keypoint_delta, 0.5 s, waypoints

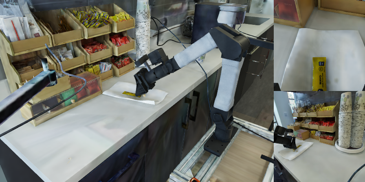R 13 509 932, -73 59 33, 42 0 91, 42. Camera 533, 0 47 88, 100 0 0

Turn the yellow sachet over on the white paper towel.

R502512499499500495503501503
